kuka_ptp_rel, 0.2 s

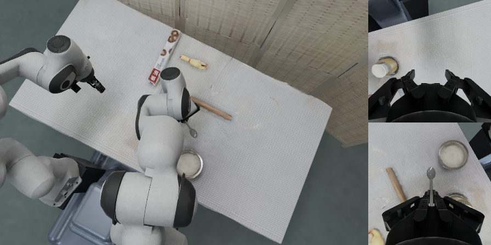R joints 8 11 9 -131 -16 128 100, 460 -143 121, -15 -25 -96, -89 45 3, 8. L joints -12 -19 13 -152 6 133 144, 400 256 212, 0 0 -100, 22 98 0, 85. Camera 199 -273 1271, 21 11 -97, 46 -89 0

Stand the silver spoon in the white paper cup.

R: PTP_REL {A1 0.36, A2 -4.23, A3 0.71, A4 -3.03, A5 6.58, A6 3.76, A7 1.65}
R: GRIP(0.1)
